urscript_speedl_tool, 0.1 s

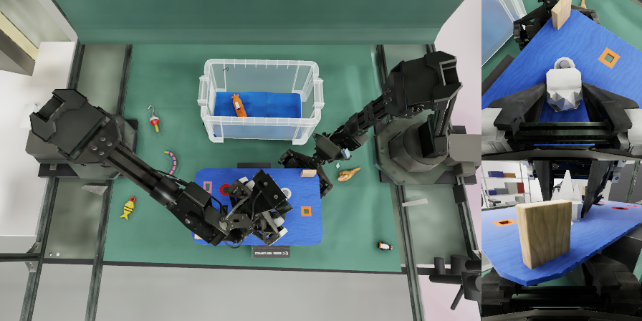R 102 765 147, -69 -10 -72, -72 -1 69, 41. L 72 710 125, 59 69 42, 60 -2 -80, 42. Camera 873, -1 95 30, 100 1 0

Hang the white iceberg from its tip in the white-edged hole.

speedl(in_tool([0.000, 0.000, 0.000, 0.00, 0.00, 0.00]), a=5) # right
rq_move(255) # right
speedl(in_tool([0.018, 0.001, 0.020, 0.00, 0.00, 0.00]), a=5) # left
rq_move(255) # left
